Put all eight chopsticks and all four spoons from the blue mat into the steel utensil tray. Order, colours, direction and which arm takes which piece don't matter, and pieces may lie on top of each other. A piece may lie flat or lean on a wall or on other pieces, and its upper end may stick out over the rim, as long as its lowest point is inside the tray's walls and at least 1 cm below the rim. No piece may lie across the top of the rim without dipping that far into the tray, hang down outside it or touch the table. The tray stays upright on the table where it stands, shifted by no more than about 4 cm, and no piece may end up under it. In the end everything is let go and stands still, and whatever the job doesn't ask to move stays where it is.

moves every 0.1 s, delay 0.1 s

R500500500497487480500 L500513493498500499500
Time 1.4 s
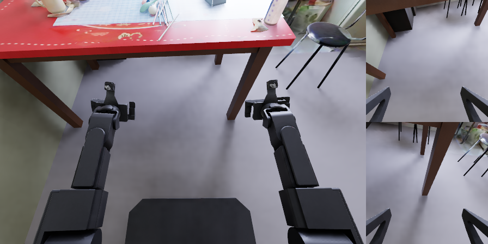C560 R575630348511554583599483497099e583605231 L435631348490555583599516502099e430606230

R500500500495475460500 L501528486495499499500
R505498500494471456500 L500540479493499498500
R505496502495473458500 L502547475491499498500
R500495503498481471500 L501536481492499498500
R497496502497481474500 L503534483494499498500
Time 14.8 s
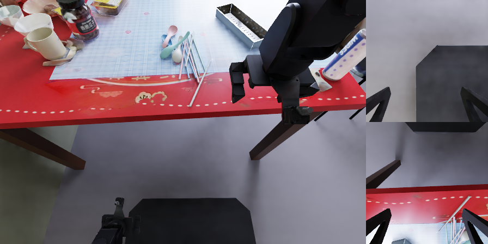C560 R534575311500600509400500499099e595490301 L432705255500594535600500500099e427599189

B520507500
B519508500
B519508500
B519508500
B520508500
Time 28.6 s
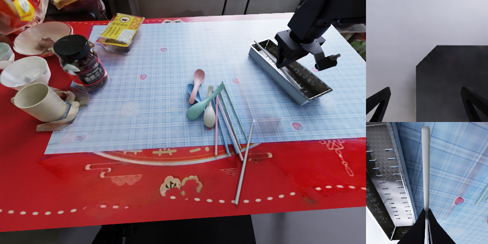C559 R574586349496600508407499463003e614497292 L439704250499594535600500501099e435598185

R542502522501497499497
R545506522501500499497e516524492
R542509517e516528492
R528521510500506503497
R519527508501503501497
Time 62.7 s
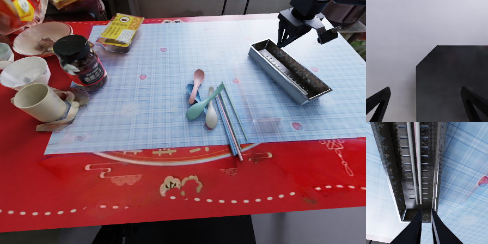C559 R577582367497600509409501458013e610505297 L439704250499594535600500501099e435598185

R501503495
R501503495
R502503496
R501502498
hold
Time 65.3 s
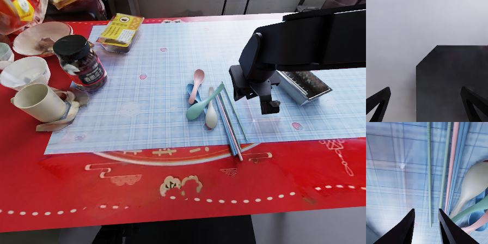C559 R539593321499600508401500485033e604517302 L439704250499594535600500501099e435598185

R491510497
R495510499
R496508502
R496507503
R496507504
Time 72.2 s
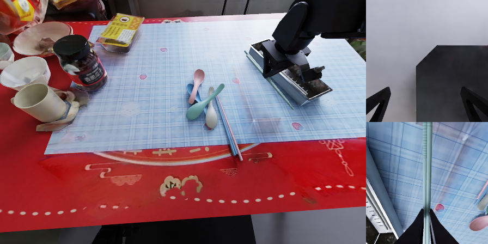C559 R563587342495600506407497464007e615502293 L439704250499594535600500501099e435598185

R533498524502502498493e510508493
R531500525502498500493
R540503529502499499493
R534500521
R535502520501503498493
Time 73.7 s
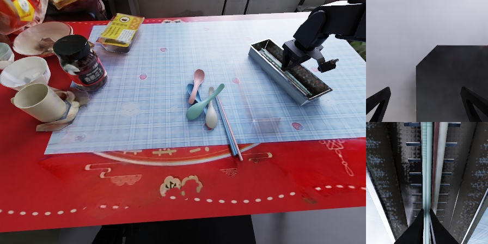C559 R588602362495600507410498457008e614514295 L439704250499594535600500501099e435598185

R506500502501501499508
R506500502
R506500502
R506501502
R505494502
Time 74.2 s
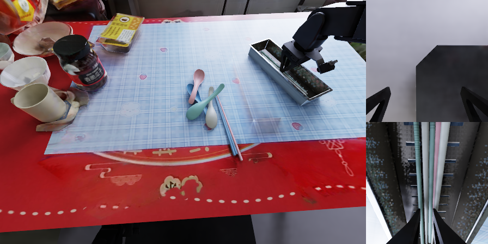C559 R588602362495600508410499457017e615514295 L439704250499594535600500501099e435598185

R504488501
R502475501
R502463502
R493453497
R483452490
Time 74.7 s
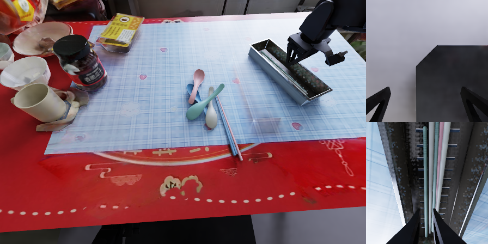C559 R590591362498600507409501459017e616510293 L439704250499594535600500501099e435598185

R483470490500498502500
R490488495501497502500
R498499497
R500501496
R501500497
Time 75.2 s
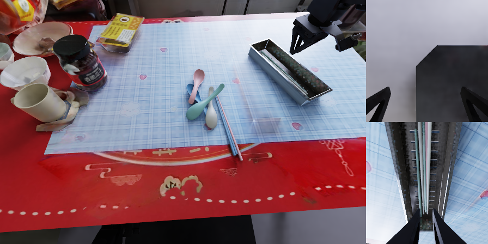C559 R585583361497600509410501457017e618504291 L439704250499594535600500501099e435598185

R501500497
R500500498
hold
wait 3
R490501489499502500510
R479502478499504500510
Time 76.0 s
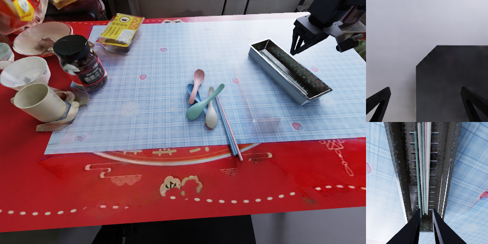C559 R585583359497600508408501460021e619504290 L439704250499594535600500501099e435598185

R478501480500500501506
R476500479500499501500
R477500477500503500500
R470501471500502501500
R477499481
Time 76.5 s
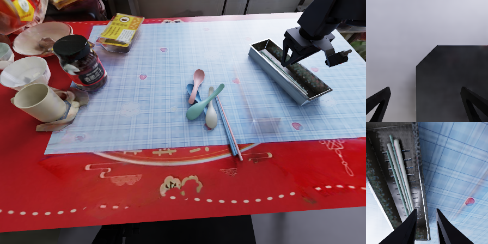C559 R575585347498600508406500467026e620505288 L439704250499594535600500501099e435598185

R477499481500499501500
R477499479500503500500
R469500472500501501500
R475499482
R473499481500498501500
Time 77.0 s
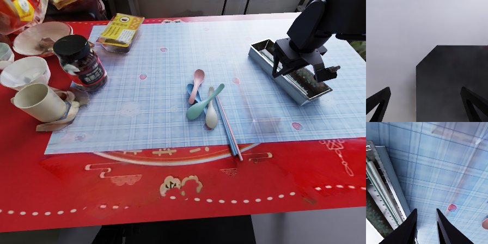C559 R566585337497600508404500471026e620505289 L439704250499594535600500501099e435598185

R471501478500502500500
R464502471499500500500
R472501480
R473501481500498501500
R474500479501503501500
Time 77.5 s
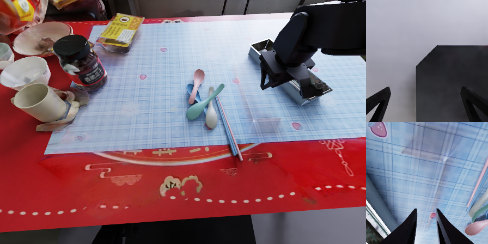C559 R557586328499600509402501479026e616507292 L439704250499594535600500501099e435598185

R465502471499500501500
R472501480
R473501481500498502500
R474501479501502501500
R465504470500500501500
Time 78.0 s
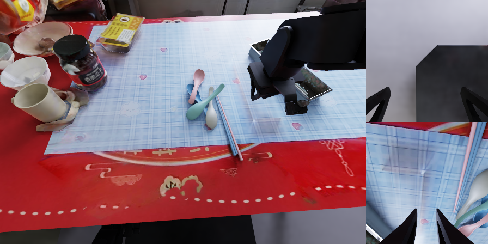C559 R547587317500600508401501485026e611513297 L439704250499594535600500501099e435598185

R472502480
R474505481499497502500
R478507482
R471510477499498502500
R475509479499497502500
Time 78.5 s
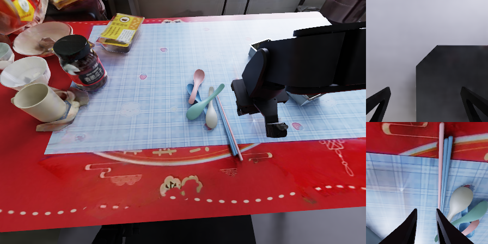C559 R537592305500600506401501486026e604523302 L439704250499594535600500501099e435598185

R485501495
R491501506503500501500
R495507507
R496510502e493498504
R496511501e492497504
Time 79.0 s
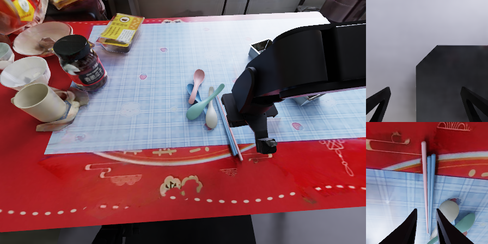C559 R533595301497600507401498484026e599525305 L439704250499594535600500501099e435598185

R498508505
R496506508
R496507505
R496507504e491495505
R495506503e490492506
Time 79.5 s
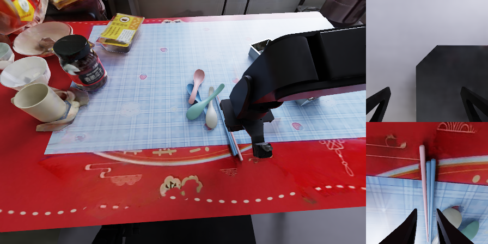C559 R533599301497600508401498485026e599525305 L439704250499594535600500501099e435598185

R498503504
R497499509
R497500505
R497499505
R497499505
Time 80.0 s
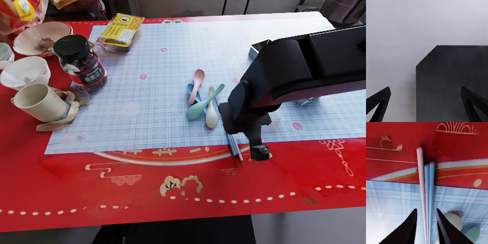C559 R533600301498600507401499485026e597524306 L439704250499594535600500501099e435598185

R497499505
R498499503
R499500502
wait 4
R500504500
R501509501501499499500
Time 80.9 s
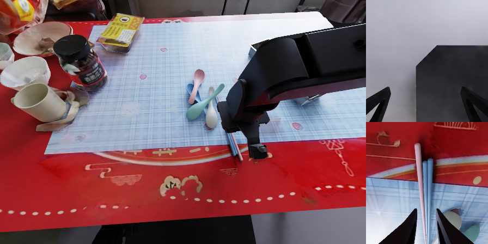C559 R532600302498600507401499485026e596524306 L439704250499594535600500501099e435598185

R502511501
R501510499e494494503
R501508500e494490504
R503506501
R501504502
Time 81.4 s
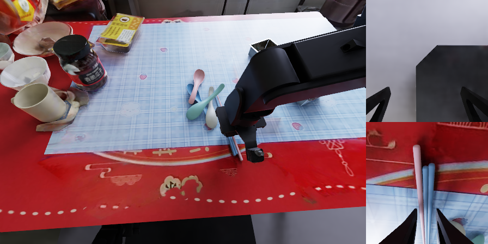C559 R532604303499600509401500484026e594522307 L439704250499594535600500501099e435598185

R501505498
R500504498e494490503
R500504499e493488504
R503503499499500498492
R501502499499501500492
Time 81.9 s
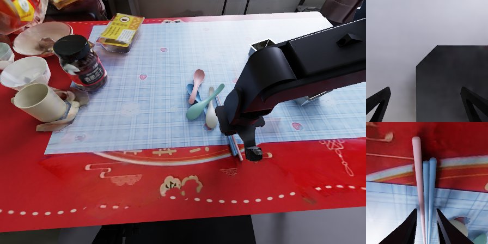C559 R532605304499600510401500484023e592519308 L439704250499594535600500501099e435598185

R501502497499500500486
R501502497499500500488
R501502497499500500490
R501502498499500500491
R501502498500500500492
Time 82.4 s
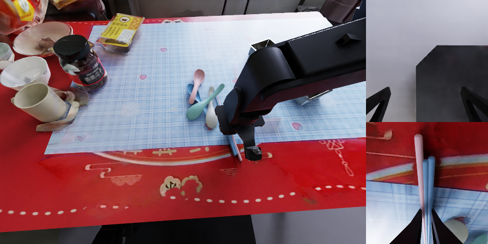C559 R532605304499600510401500484012e592518308 L439704250499594535600500501099e435598185

R501502498500500500495
R501502497
R512495490
R523488484
R524476486e522472488
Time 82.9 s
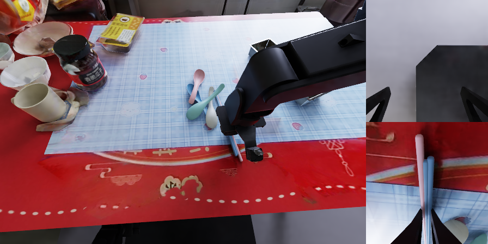C559 R536604301499600509401500484011e595515307 L439704250499594535600500501099e435598185

R517467494e515459490
R515452515504499500490
R520448519
R515466518504500500490
R507486508
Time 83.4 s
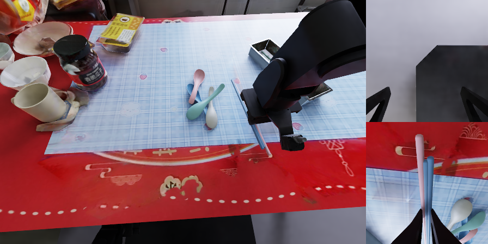C559 R545585305500600510401501485011e602499301 L439704250499594535600500501099e435598185

R500501496
R499500498
R499499498
R499498499
R499498499
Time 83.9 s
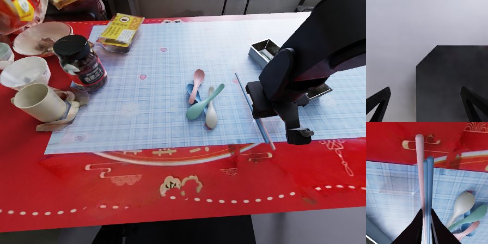C559 R545586304500600509401501485010e604496299 L439704250499594535600500501099e435598185

hold
hold
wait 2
R510500512500498500490
R520500523500495500490
R524499518
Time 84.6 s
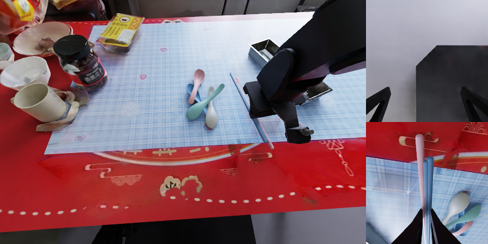C559 R546586306497600508403499476010e605495298 L439704250499594535600500501099e435598185

R525500524501502499490e518500487
R524501526500498500490e521504486
R531504529499501500490
R531503530500499499490
R532500534501499499490e517504487
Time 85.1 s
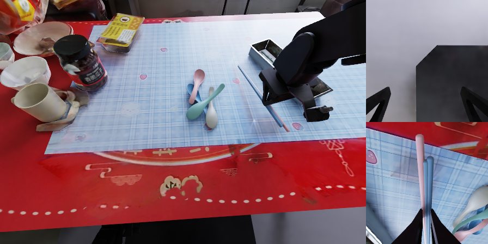C559 R556587317496600507405499469010e612492292 L439704250499594535600500501099e435598185

R533499536502500499490e521510486
R532502534501502501490
R530503532500499500490
R532501534501499499490
R535502534501500499490e515518491
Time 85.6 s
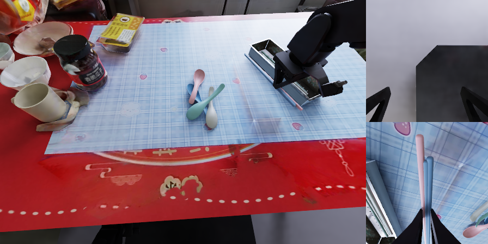C559 R567587331495600507408498460010e618495288 L439704250499594535600500501099e435598185

R535501534501500499490e516523491
R531504531500502502490
R532503533501501499490
R533502535e503516501
R528503530502503499490e504518501
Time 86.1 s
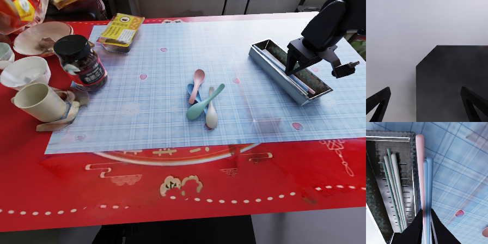C559 R581587346497600508411501455010e621501286 L439704250499594535600500501099e435598185

R518517520501503502490
R518525515
R513529509500503499490
R504527505
R500521503e497517505
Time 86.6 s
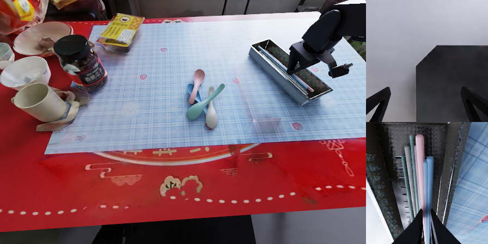C559 R586597352495599509410499457010e621509288 L439704250499594535600500501099e435598185

R502517502e499516503
R501510502499502501514
R502501504500502500510
R501498505501501500508
R500498504
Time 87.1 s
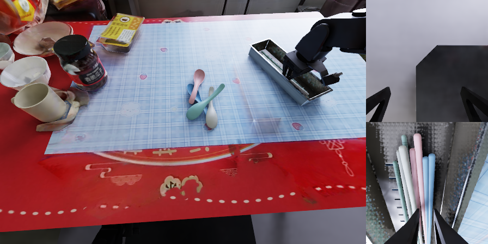C559 R586602351496600508410499457019e621513289 L439704250499594535600500501099e435598185

R500499504
R501499504
R500493503
R500487502
R499475501
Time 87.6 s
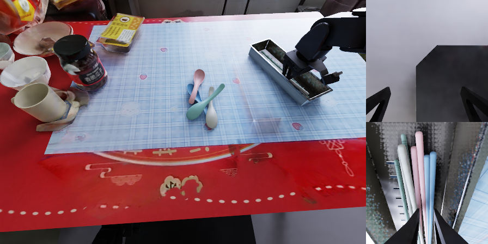C559 R587602352496600507410500457019e621511289 L439704250499594535600500501099e435598185

R500464501
R491456496
R486455489
R486472490
R492490494
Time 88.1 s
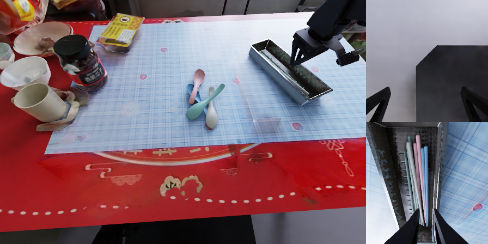C559 R582583351497599509410501456019e623505286 L439704250499594535600500501099e435598185

R500501495
R501503495
R502503495
R502503494
R502502495
R500502497
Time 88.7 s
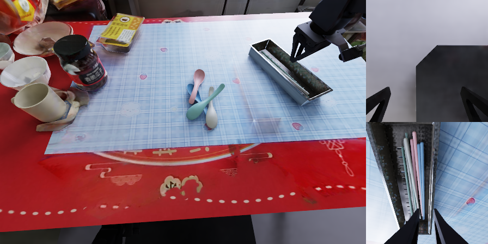C559 R583582351496599509410500457019e623503285 L439704250499594535600500501099e435598185

hold
hold
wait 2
R488500497500508500508
R476500494500515500508
R463500491500514501505
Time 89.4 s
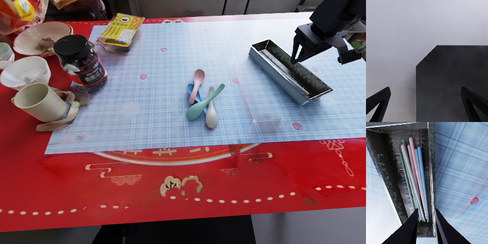C559 R582583349498600508404501472026e622504287 L439704250499594535600500501099e435598185

R456499492500513501500
R458498493500513501500
R459498493501514501500
R460498493501514500500
R459498493500514501500
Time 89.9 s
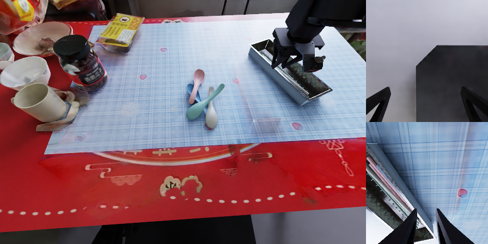C559 R566584344501600508400501505027e615507294 L439704250499594535600500501099e435598185

R459498494501514501500
R460498494501515501500
R460498493500515502500
R459498495501515502500
R459498495501516502500
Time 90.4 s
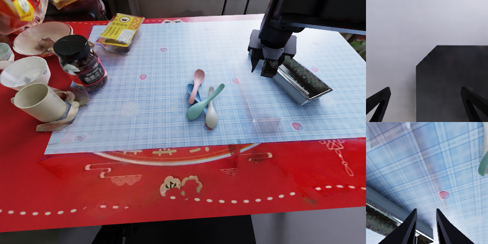C559 R550584338504600506407501536027e604513302 L439704250499594535600500501099e435598185

R462496499502516502500
R469491508504522499500e469469514
R467491508503525499500e461456514
R469498507503521496500e456459514
R479502509504512494500
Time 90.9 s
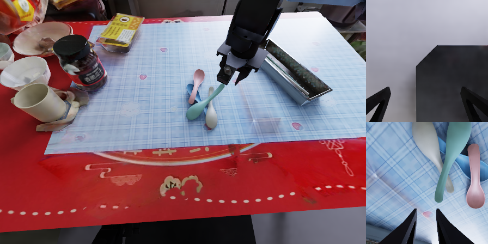C559 R531585334502600506420499560027e592508308 L439704250499594535600500501099e435598185

R482505502501507497500
R489505501501504498500
R492507503
R495509504
R494509504
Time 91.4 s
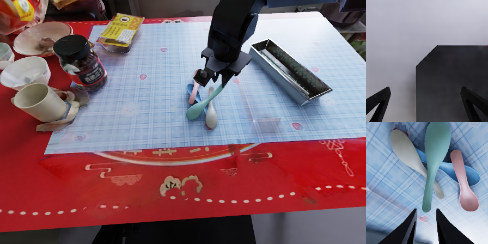C559 R526588333504600505425500566027e583503310 L439704250499594535600500501099e435598185

R495510503
R496508504
R496507505
R496507504
R495507504
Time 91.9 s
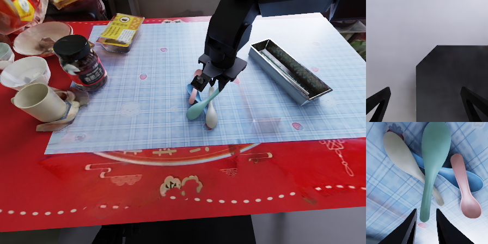C559 R524592332504600505425500566027e581506311 L439704250499594535600500501099e435598185

R497505504
R497502505
R498501505
R498500505
R498500505
R498500505
